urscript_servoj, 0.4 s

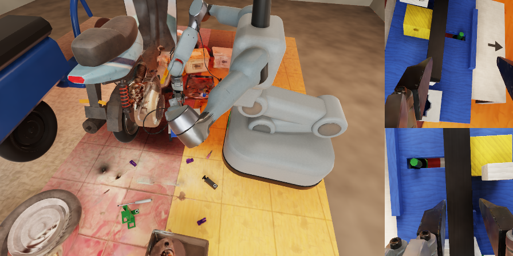R joints 24 66 -105 86 44 -15 -32, 394 -57 165, -11 24 -96, 94 35 -2, 31. L joints -12 -29 91 -109 -69 13 14, 329 71 244, 10 -68 -73, -87 -41 27, 56. Camera 63 880 1126, 16 -63 -76, -97 -25 0
servoj([0.4235, 1.1560, -1.8326, 1.4993, 0.7623, -0.2619, -0.5598]) # right
rq_move(178) # right
servoj([-0.2028, -0.5028, 1.5848, -1.9102, -1.2002, 0.2246, 0.2370]) # left
rq_move(114) # left

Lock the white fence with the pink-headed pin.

servoj([0.5359, 0.9841, -1.8122, 1.5611, 0.8275, -0.1736, -0.6733]) # right
rq_move(177) # right
servoj([-0.2161, -0.3927, 1.7414, -1.9263, -0.7961, 0.1447, 0.3401]) # left
rq_move(178) # left
